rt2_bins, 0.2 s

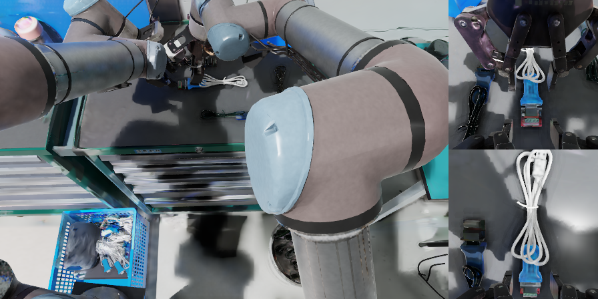R 647 178 46, -3 25 -97, -99 -14 0, 47. L 639 242 43, 7 -47 -88, -99 -14 -1, 48. Camera 77 13 751, 43 7 -90, 9 -100 -4

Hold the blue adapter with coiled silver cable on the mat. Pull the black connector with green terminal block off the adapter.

0 128 130 121 128 128 128 116 129 125 121 128 128 128 117
